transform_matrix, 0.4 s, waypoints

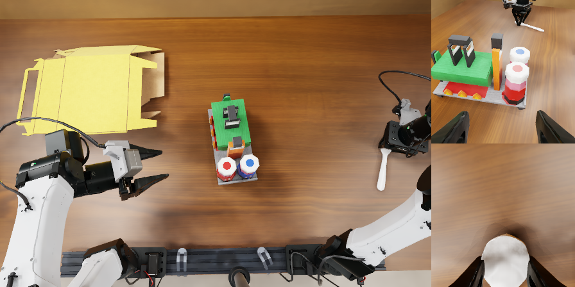R 295 -470 15, -1 3 -100, -28 -96 -3, 33. L 207 145 196, 27 -91 -31, -96 -29 1, 52. Camera 61 29 791, 31 -1 -95, -2 -100 0
right matrix: 0.959 -0.284 -0.008 0.295 -0.284 -0.958 0.033 -0.470 -0.017 -0.030 -0.999 0.015; gripper: 0.033
left matrix: 0.097 -0.958 0.269 0.207 -0.292 -0.285 -0.913 0.145 0.951 0.010 -0.308 0.196; gripper: 0.052

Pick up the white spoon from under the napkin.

right matrix: 0.959 -0.283 0.019 0.302 -0.284 -0.959 0.011 -0.474 0.016 -0.016 -1.000 0.030; gripper: 0.020
left matrix: 0.096 -0.958 0.269 0.207 -0.292 -0.285 -0.913 0.145 0.951 0.009 -0.308 0.197; gripper: 0.051
